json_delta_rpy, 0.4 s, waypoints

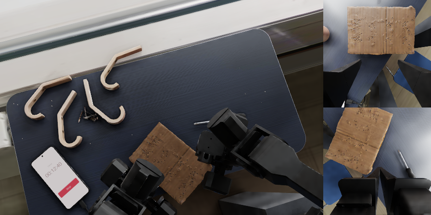R 247 -143 67, 19 27 -94, 82 -57 0, 0. L 213 39 65, 18 -29 -94, -84 -54 1, 86. Camera 198 4 904, 23 -7 -97, -29 -96 0

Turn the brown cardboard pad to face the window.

{"right": {"position": {"x": 1.9, "y": -0.6, "z": -18.4}, "rotation": {"roll": 0.0, "pitch": 0.1, "yaw": 0.1}}, "left": {"position": {"x": 2.4, "y": -0.9, "z": -11.8}, "rotation": {"roll": 0.1, "pitch": 0.0, "yaw": 0.0}}}
